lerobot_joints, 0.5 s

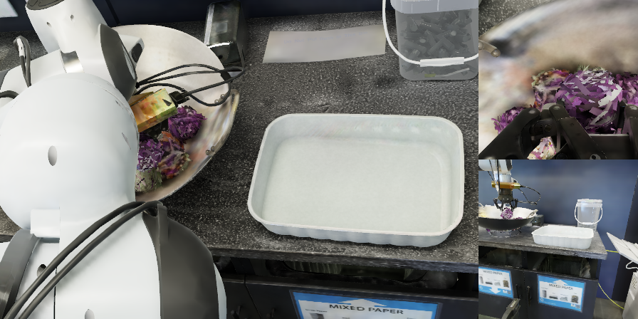R joints -3 41 30 -83 -24 121 -5, 688 243 157, 4 1 -100, -60 80 -2, 47. Camera 158 -196 873, 56 29 -78, 20 -96 -21
{"j1.pos": -3.3, "j2.pos": 40.7, "j3.pos": 30.1, "j4.pos": -83.0, "j5.pos": -23.6, "j6.pos": 120.8, "j7.pos": -5.3, "grip.pos": 53}

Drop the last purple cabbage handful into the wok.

{"j1.pos": -2.2, "j2.pos": 43.6, "j3.pos": 29.7, "j4.pos": -78.9, "j5.pos": -24.2, "j6.pos": 119.7, "j7.pos": -5.0, "grip.pos": 89}
